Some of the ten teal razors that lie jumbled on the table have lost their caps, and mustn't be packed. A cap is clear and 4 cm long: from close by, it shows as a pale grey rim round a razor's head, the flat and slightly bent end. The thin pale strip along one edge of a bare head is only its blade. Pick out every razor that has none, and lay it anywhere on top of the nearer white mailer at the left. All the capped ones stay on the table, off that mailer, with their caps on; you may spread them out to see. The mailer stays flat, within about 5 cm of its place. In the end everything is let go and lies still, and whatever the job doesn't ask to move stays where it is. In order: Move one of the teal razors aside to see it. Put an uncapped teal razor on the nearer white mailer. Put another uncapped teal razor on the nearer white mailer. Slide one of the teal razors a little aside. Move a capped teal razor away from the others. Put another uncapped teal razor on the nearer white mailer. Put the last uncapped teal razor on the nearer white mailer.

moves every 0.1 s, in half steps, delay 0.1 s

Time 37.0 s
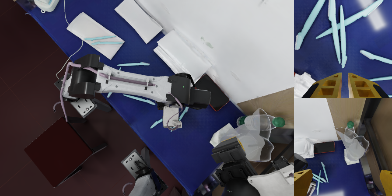C582 R559605229559571539554501416094 L521684271498600501400498492007

L502520501
L500540500
L496560500
L494568499
L494562499
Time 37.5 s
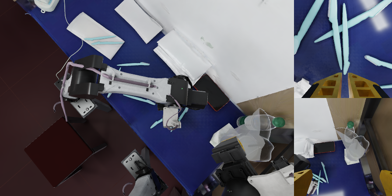C582 R559605229559571539554501416094 L522691271500600501400500492007

L491552500
L496538500
L498530499
L498518499
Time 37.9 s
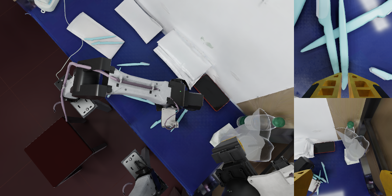C582 R559605229559571539554501416094 L521699271498600501400499492007

L496510498
hold
hold
hold
